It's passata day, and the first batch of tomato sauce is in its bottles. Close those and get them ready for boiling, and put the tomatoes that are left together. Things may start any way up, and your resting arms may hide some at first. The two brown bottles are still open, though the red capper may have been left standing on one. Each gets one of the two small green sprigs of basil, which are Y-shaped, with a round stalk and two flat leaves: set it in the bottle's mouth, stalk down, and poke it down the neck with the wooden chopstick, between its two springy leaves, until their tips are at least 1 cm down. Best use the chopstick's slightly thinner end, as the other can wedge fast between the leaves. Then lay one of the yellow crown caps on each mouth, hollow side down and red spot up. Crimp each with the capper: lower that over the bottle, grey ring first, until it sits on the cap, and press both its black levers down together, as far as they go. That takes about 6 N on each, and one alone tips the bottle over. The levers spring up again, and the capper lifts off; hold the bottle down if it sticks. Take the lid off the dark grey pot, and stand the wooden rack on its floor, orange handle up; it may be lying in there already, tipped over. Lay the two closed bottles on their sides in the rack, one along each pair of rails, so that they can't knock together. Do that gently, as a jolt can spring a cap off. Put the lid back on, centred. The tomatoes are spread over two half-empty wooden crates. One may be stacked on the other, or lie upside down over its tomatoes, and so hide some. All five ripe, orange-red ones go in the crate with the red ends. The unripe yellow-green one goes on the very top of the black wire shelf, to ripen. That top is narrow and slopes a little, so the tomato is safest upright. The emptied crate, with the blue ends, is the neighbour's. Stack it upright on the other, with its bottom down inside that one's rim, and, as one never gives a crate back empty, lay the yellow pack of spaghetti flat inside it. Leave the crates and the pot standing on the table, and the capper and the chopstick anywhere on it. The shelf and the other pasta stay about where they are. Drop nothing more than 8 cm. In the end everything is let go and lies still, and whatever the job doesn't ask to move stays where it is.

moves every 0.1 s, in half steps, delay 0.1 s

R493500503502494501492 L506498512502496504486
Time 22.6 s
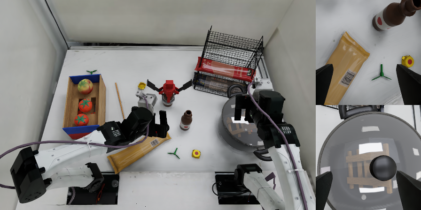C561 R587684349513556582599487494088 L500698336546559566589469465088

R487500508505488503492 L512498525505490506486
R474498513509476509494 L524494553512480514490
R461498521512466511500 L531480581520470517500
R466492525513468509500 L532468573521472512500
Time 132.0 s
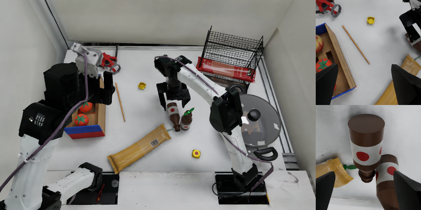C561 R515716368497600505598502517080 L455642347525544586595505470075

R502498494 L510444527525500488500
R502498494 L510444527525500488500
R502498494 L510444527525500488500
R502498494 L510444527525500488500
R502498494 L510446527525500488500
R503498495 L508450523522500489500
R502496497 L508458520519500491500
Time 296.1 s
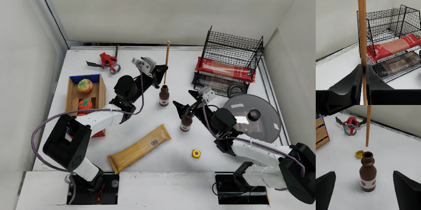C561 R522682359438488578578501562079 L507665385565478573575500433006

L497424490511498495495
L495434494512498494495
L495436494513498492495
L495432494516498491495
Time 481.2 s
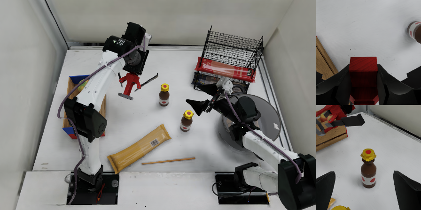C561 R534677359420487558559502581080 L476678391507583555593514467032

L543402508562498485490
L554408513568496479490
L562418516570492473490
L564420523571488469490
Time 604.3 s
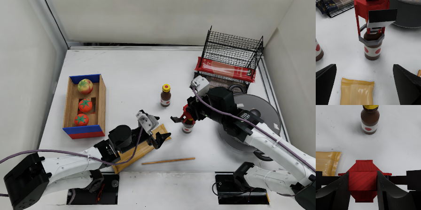C561 R529684350445549568577500563032 L506696334581508558558502419079

R496480502
R496484502
R496484502
R496484502
R496484502
R496484502
R496484502
R496484502
R496484502
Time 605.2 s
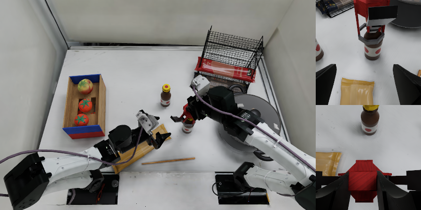C561 R529683350444548568577500563032 L506696334581508558558502419079

R498488503
R500492503
R500496503
R502496501
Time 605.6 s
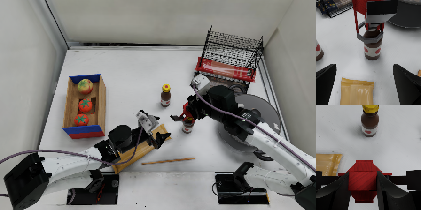C561 R529682350444547568577500563032 L506696334581508558558502419079

R502496501
R500496503
R500496500
R500496500
R500496503
R500496503
R500496503
R502496501
R500496503
R500496503
R502496501
R503494500
R502494497
R503492495
R505492493
R506490492
R506488492
R505488493
R502492494
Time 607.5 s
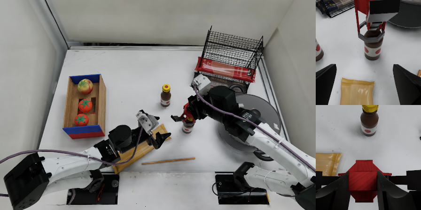C561 R529681350444547568577500563032 L506696334581508558558502419079

R502494494
R502496494
R502496494
R502496494
R502496494
R502496494
R502496494
R501498496
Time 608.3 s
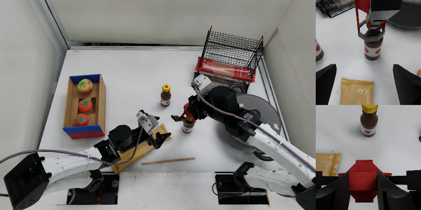C561 R529681349444547569578499563032 L506696334581508558558502419079

hold
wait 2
R500502497
R501502496
R502500494
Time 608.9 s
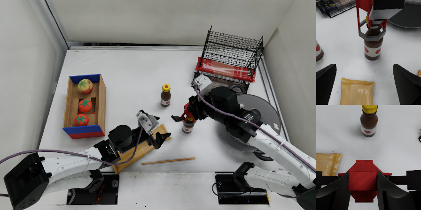C561 R529680349445546569578499563032 L506696334581508558558502419079

R503500492
R503500492
R502502497
R501504498
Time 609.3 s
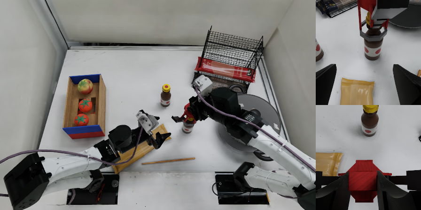C561 R530680348444546569578499563032 L506696334581508558558502419079

R501506498
R501506498
R501506498
R501506498
R501506498
R500504500
R500504500
R501506498
R500504500
R500504500
R500504500
R500504500
R500504500
R500504500
R500504500
R500504500
R500504500
R500504500
R500504500
R500504500
R500504500
R500504500
R500504500
R500504500
R501500498
R501498498
R501494498
R500488500
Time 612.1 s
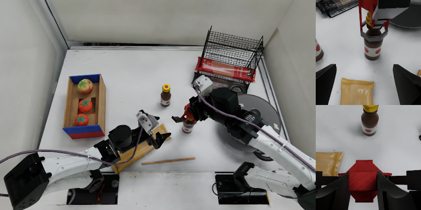C561 R530680348445546569578500563032 L506696334581508558558502419079

R500484500
R499478502
R499472502
R498468503
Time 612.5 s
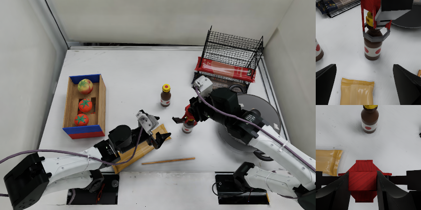C561 R530680347445548568578500563032 L506696334581508558558502419079

R498468503
R498470503
R498472503
R498472503
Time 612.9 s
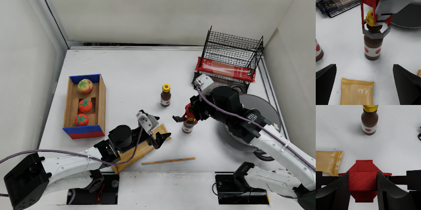C561 R530678347445547569578500563032 L506696334581508558558502419079

R498474503
R498472503
R499476502
R499480502
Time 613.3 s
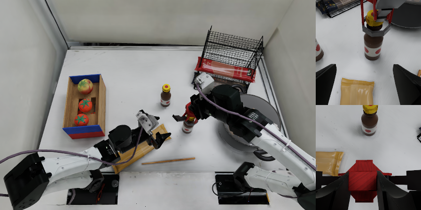C561 R530676347445547569578500563032 L506696334581508558558502419079

R498484503
R498484503
R498484503
R498484503
R498484503
R498482503
R498484503
R498484503
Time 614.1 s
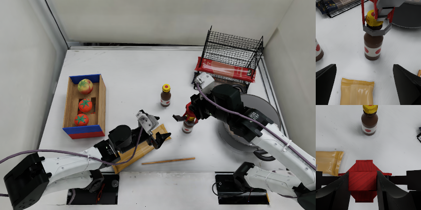C561 R530675347445548569578500563032 L506696334581508558558502419079

R498488503
R498488503
R498488503
R498488503
R498488503
R498488503
R499492502
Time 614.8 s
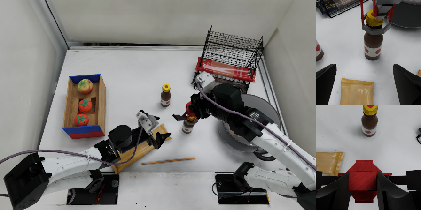C561 R530675347445547569578500563032 L506696334581508558558502419079

hold
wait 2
R500496500
R500490500
R500478503
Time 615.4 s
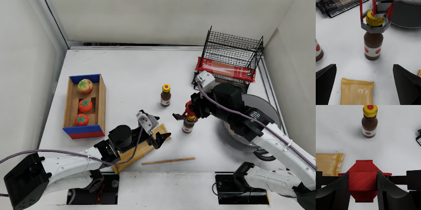C561 R530673347445546569578500563032 L506696334581508558558502419079

R502470504
R502464504
R503464502
R502466501
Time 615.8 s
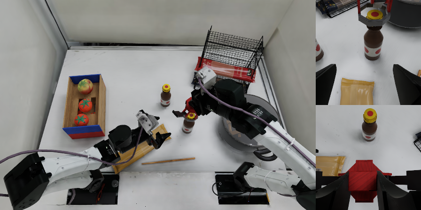C561 R530668348444545570578500563032 L506696334581508558558502419079

R503468500
R503470500
R504472498
R504480498
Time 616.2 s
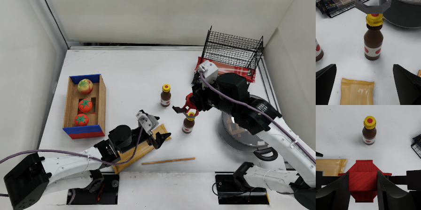C561 R529661348444545570578500563032 L506696334581508558558502419079

R504488498
R504498498
R504504498
R503506500
